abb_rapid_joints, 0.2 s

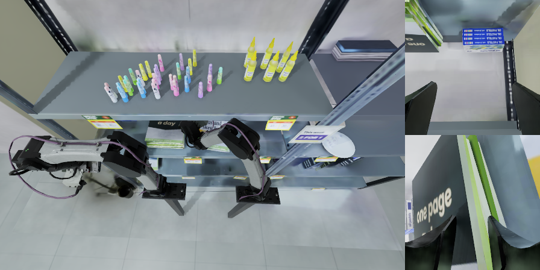R joints 54 122 64 30 36 73, 375 167 65, 90 24 -37, -16 -61 -77, 37. L joints 92 91 88 -86 29 -90, 106 510 238, 49 3 -87, -3 100 2, 87. Camera -194 42 859, 53 1 -85, 4 -100 1
T_ROB_R: MoveAbsJ [54.2,121.9,64.2,30.0,36.1,73.4], vmax, fine, tool0;
T_ROB_R: g_MoveTo 36.7;
T_ROB_L: MoveAbsJ [91.7,91.1,88.4,-86.4,29.2,-90.1], vmax, fine, tool0;
T_ROB_L: g_MoveTo 86.9;

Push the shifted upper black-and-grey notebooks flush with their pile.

T_ROB_R: MoveAbsJ [54.2,121.7,64.0,31.7,36.1,73.3], vmax, fine, tool0;
T_ROB_R: g_MoveTo 36.4;
T_ROB_L: g_MoveTo 87.0;
